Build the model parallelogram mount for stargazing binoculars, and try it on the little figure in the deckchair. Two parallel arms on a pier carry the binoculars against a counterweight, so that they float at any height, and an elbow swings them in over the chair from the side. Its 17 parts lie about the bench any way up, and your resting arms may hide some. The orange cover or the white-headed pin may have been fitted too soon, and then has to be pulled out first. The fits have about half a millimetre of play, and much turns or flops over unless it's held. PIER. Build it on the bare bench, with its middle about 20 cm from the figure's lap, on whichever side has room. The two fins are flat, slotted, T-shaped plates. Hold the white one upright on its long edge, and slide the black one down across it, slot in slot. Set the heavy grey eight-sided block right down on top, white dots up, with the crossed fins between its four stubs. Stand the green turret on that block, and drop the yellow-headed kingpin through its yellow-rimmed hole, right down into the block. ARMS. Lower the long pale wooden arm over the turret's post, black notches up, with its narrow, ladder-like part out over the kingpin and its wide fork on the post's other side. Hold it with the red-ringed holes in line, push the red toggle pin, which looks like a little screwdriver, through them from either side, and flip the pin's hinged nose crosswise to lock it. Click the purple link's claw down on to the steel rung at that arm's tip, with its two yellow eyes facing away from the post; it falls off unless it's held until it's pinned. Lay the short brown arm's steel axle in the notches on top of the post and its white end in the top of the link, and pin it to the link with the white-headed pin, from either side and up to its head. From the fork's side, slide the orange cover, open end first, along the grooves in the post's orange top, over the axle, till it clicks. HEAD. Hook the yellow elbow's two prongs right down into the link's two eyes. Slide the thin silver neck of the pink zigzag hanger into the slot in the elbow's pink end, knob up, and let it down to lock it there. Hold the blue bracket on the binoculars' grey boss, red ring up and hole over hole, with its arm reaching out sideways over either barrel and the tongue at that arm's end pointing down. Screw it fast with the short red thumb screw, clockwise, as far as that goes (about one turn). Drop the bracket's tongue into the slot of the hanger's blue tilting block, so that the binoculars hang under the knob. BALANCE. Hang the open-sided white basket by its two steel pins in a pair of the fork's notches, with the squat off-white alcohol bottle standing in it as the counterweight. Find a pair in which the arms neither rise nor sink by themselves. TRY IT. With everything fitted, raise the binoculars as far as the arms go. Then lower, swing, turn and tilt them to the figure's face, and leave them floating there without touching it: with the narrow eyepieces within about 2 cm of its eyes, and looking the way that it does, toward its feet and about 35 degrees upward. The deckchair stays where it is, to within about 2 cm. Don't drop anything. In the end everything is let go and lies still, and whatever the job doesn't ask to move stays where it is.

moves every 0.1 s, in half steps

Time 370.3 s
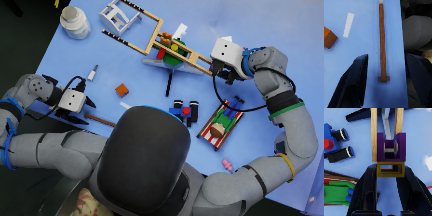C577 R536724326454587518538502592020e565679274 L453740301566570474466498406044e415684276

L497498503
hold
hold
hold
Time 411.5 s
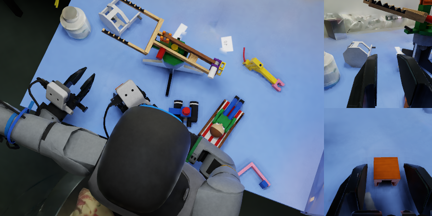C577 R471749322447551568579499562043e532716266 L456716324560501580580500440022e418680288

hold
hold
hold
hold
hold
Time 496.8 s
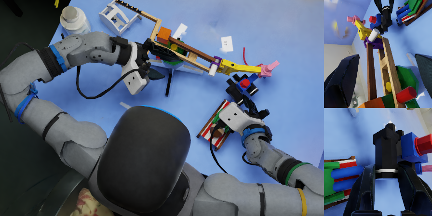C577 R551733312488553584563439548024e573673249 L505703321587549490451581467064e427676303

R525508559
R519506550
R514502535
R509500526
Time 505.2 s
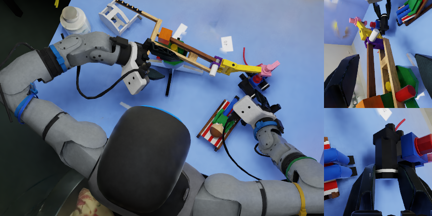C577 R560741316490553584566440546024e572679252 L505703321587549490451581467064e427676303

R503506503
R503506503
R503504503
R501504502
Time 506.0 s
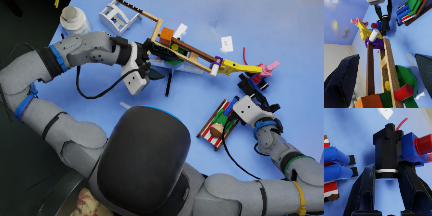C577 R560742316489553584566440546024e572681253 L505703321587549490451581467064e427676303

hold
hold
R500502500499500498530
R500502500499500498530
R500500500500500500525
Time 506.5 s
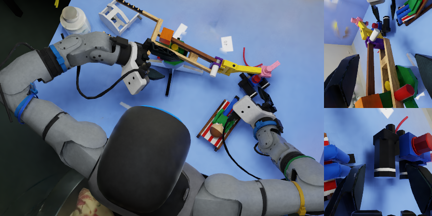C577 R561743316490553584565440546049e572681253 L505703321587549490451581467064e427676303

R500498500500500500506
hold
hold
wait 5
R501496496
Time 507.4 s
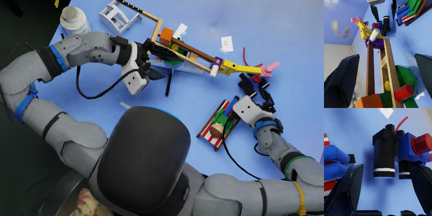C577 R561742316490553584566440546052e572680252 L505703321587549490451581467064e427676303

R502494489
R502488480
R500486475
R498488475
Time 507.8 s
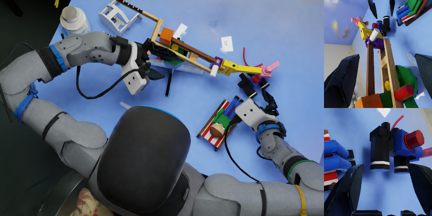C577 R562740313490553584565440545052e573678250 L505703321587549490451581467064e427676303

R497492478
R495498487
R497502491
R496504495
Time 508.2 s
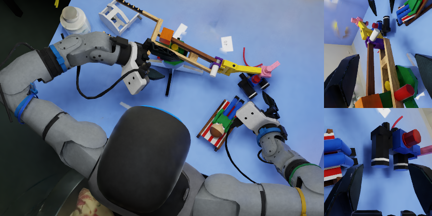C577 R562739312490553584565440546052e573677249 L505703321587549490451581467064e427676303

R496504495
R499504496
R499504496
R499502496
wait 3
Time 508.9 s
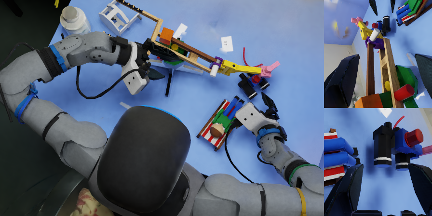C577 R561739311490553584566440546052e573676248 L505703321587549490451581467064e427676303

R501494491 L499486503506500498480
R502490482 L499472504511500496480
R502486476 L498440511526498489489
R499486477 L498416511535500484500
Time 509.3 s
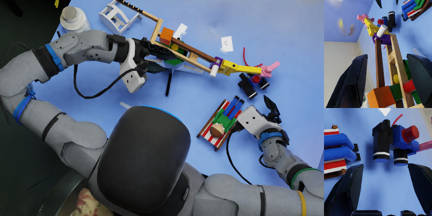C577 R562737308490553584565440546052e573675247 L504697323588547496453585474045e426673302

R497490486 L495388516545498478500
R496496493 L498372518551500476500
L496362520555498475500
L494360521557498474500
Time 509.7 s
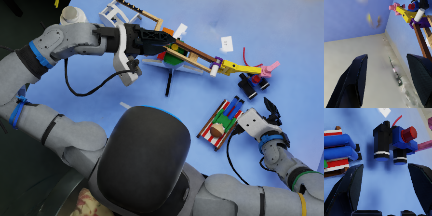C577 R562736307490553584566440546052e573673245 L503676326594534508465594502045e425668299

L488360521557494474500
L485360518559494474500
L480360509558494472500
L476362504555496470500
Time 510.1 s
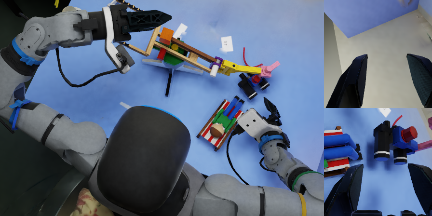C577 R562736307490553584566440546052e573673245 L501651328597514519480592535045e425666298

L472364493553496469500
L468366486552496467500
L460370476550496468500e512502517
L458374470550498466500e517502526
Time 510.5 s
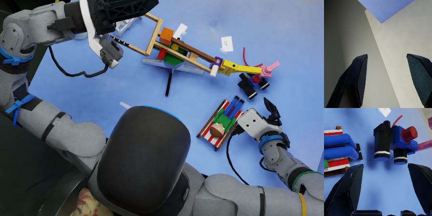C577 R562736307490553584566440546052e573673245 L496628324597489519497579562045e426665300

L450374460547498465500
L447378455547496465500
L443390452543498464500
L441402452540500463500
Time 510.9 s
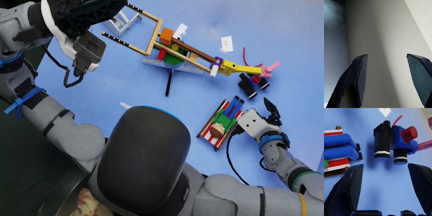C577 R562736307490553584566440546052e573673245 L487607313592462511513556582045e429663303

L434412451540502463500
L431418446540504461500
L425428441538504462500
L420436439535506461500
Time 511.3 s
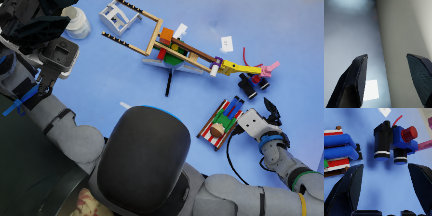C577 R562736307490553584566440546052e573673245 L474592301580440495526527593045e430661303

L415446436535508461500
L412452435534510459500
L410464436534512459500
L408470436533512459500
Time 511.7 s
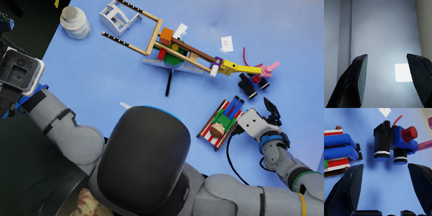C577 R562736307490553584566440546052e573673245 L457584285561426472537495593045e430660302

L408480441529514461500
L410488446527514461500
L409500455527514461500
L409506462526516459500
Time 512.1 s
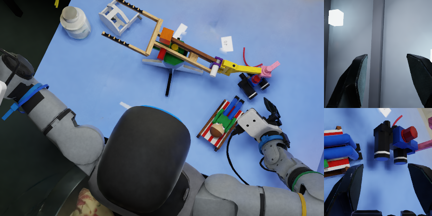C577 R562736307490553584566440546052e573673245 L438583272537422450541465584045e429660302

L407518470524518460500
L409524474524518460500
L410536478526518459500
L411542480526520459500
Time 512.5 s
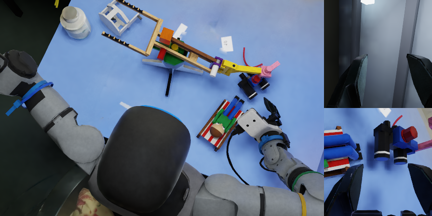C577 R562736307490553584566440546052e573673245 L419589264508427432539439569045e431662304

L410554491524522460500
L409560493524522460500
L413566500523522462500
L421566504523522462500
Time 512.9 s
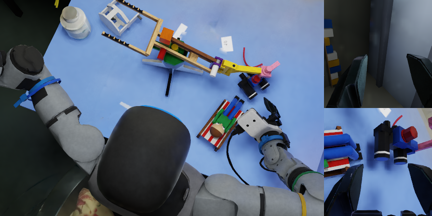C577 R562736307490553584566440546052e573673245 L400603260478444420529418549045e433663307

L460536512512514479500
L494502515500504494500
L515480514493498504500
L522474516490496508500
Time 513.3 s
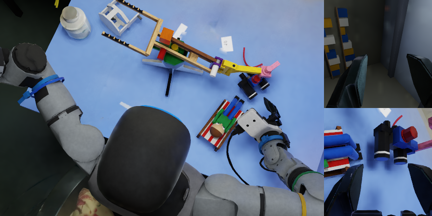C577 R562736307490553584566440546052e573673245 L395609259469452418524412542045e434664309

L524474515490496508500
L523474518490496508500
L522476514492498507500
L514482510493498504500
L506490506
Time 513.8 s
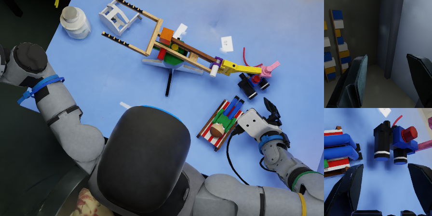C577 R562736307490553584566440546052e573673245 L397606261472448419526415546045e435664309

L503496503
hold
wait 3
L471532502510510486500
L444562504520518472500
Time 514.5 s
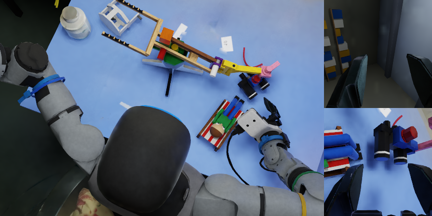C577 R562736307490553584566440546053e573673245 L395607262468451419524413544045e435664309

L428590512527524461500
L427598515528524459500
L434604525530526458500
L441604531530528458500
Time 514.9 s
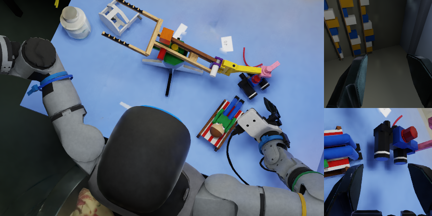C577 R562736307490553584566440546053e573673245 L384623266446474420508404526045e439665312

L450608540527528457500
L457610547527528457500e524510515
L466614556527528457500e526512514
L470614565527530457500
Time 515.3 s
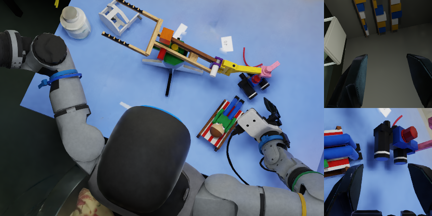C577 R562736307490553584566440546053e573673245 L377641275430501428486402512045e445666315

L478618573529532456500
L484618577529532456500
L494616580527532457500
L499610583526532457500
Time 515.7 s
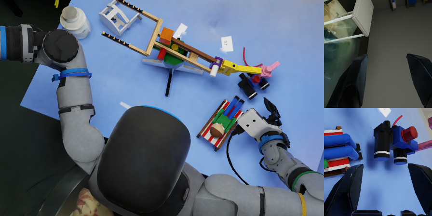C577 R562736307490553584566440546053e573673245 L374661288422530445462407503045e451666318

L510604583526530459500e526506508
L516600583526530459500e523506507
L525592585525530462500
L532590586524532460500
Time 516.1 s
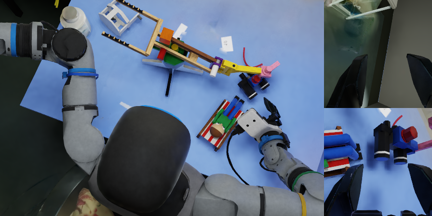C577 R562736307490553584566440546053e573673245 L377678302424554464442419501045e455667319

L542584585522532461500
L550580584522532461500
L561574585522532461500
L567572585522532461500
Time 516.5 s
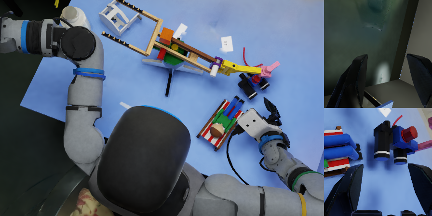C577 R562736307490553584566440546053e573673245 L386691316434574484425434505045e461665319

L575566584522534461500e532496500
L582562584522534459500e531498498
L590554583522536459500
L596550583520536459500
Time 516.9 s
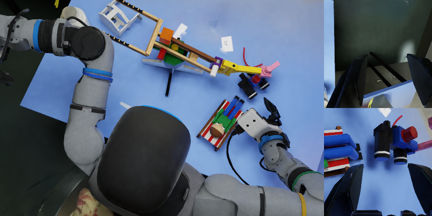C577 R562736307490553584566440546053e573673245 L400703329452588504414452516045e466664319

L606542582521536461500
L610538581521536461500
L616532579520536459500
L620530577520536459500
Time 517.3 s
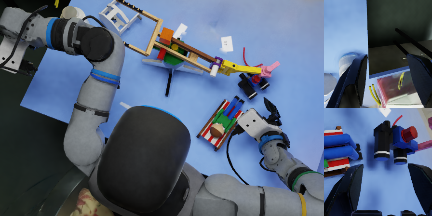C577 R562736307490553584566440546053e573673245 L418710341475595519410470532045e472663318

L624528578520538459500e525500493
L627526581520538459500e521504495
L626522584520538459500
L628522583520538459500
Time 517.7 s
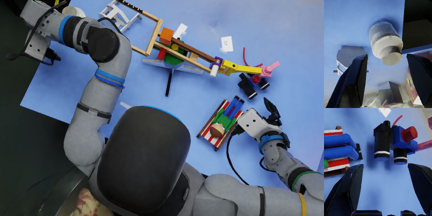C577 R562736307490553584566440546053e573673245 L438717353502596529414487549045e475664317

L621518577519536462500
L615516571519532464500
L599510561517526471500
L584506554514522474500
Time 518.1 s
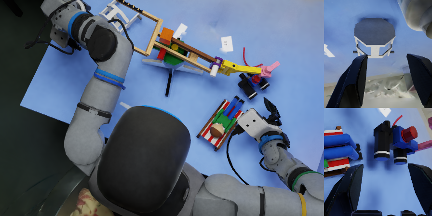C577 R562736307490553584566440546053e573673245 L455722363524591533423498563045e475666318

L563498542512514481500
L548492534511510483500
L531488523509506489500
L520486516508504491500
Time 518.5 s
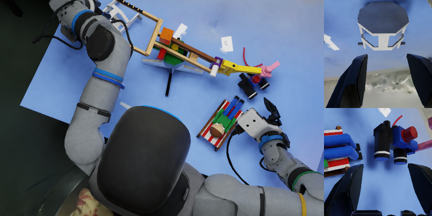C577 R562736307490553584566440546053e573673245 L461723367531589533426501568045e474668318

L513484513506500494500
L510484511507500496500
L510484511507500496500
L510484511505500496500
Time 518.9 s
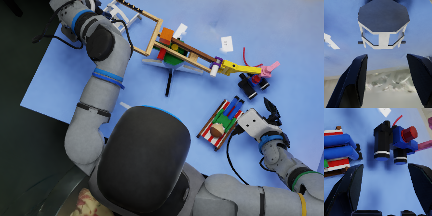C577 R562736307490553584566440546053e573673245 L461723367532588534426501568045e474668318

L509486508505500496500
L506490506
L503494503
hold
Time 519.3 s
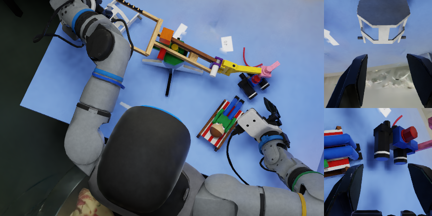C577 R562736307490553584566440546053e573673245 L462722368533587536426501567045e474667318

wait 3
Le485482499
hold
L499504496
L501508497
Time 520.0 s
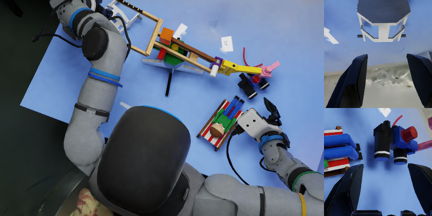C577 R562736307490553584566440546053e573673245 L462721368534587536426501567045e473665318

hold
hold
hold
hold
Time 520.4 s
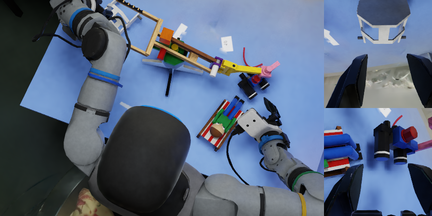C577 R562736307490553584566440546053e573673245 L462722368533587536426501567045e473665318

hold
hold
hold
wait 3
L503508501500500500487
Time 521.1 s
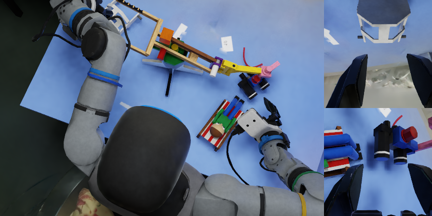C577 R562736307490553584566440546053e573673245 L462722368533587536426501567042e473665318

L506516504499500498487
L511532507501500497493
L513542508
L515544512e506548504
